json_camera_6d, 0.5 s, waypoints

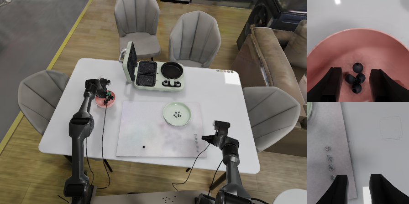R 321 194 948, 7 11 99, 98 18 -9, 23. L -314 -28 1192, 7 32 94, 92 34 -18, 30. Camera 1029, 3 -56 -83
{"right": {"position": [0.321, 0.194, 0.948], "rotation": [0.187, -0.978, 0.092, 0.980, 0.180, -0.088], "gripper": 0.023}, "left": {"position": [-0.314, -0.028, 1.192], "rotation": [0.377, -0.886, 0.271, 0.923, 0.336, -0.185], "gripper": 0.030}}

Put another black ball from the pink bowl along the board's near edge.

{"right": {"position": [0.321, 0.194, 0.948], "rotation": [0.187, -0.978, 0.092, 0.980, 0.180, -0.088], "gripper": 0.022}, "left": {"position": [-0.313, -0.015, 1.220], "rotation": [0.378, -0.879, 0.289, 0.923, 0.335, -0.189], "gripper": 0.028}}
